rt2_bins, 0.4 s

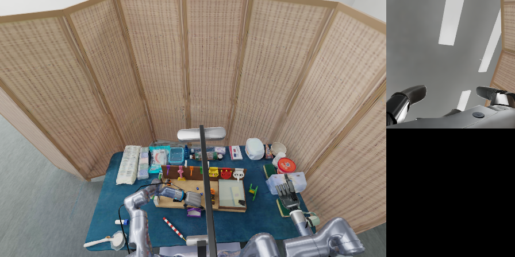R 320 -452 397, 54 2 84, 82 -23 -52, 67, tips -16 86 133, -23 145 135, -28 81 85, -45 82 78, -63 85 73. L 334 25 49, -21 5 -98, -12 -99 -2, 89, tips 0 72 140, 10 153 148, 16 84 79, 34 90 74, 51 88 66. Camera -105 22 1252, 69 -2 -73, -5 -100 -2

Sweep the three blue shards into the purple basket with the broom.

0 128 128 128 128 128 128 78 128 128 128 128 128 128 128 128 128 128 128 128 128 128 128 165 147 140 128 94 118 18 128 128 128 128 128 128 128 128 128 128 128 128 128 128 128
